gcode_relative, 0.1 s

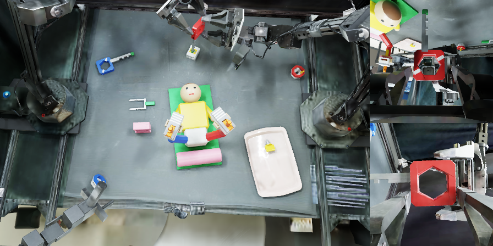R 223 -16 189, 3 100 5, 9 -5 99, 54. L 226 5 203, -50 -71 -49, 85 -52 -10, 70. Camera -292 25 909, 28 0 -96, 5 -100 1

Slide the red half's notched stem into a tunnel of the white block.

T1 G91 G1 X0.8 Y-0.6 Z0.9 A0.0 B0.0 C-0.2 S13.1
T2 G91 G1 X-0.6 Y0.2 Z-3.1 A-0.1 B0.1 C0.5 S70.6
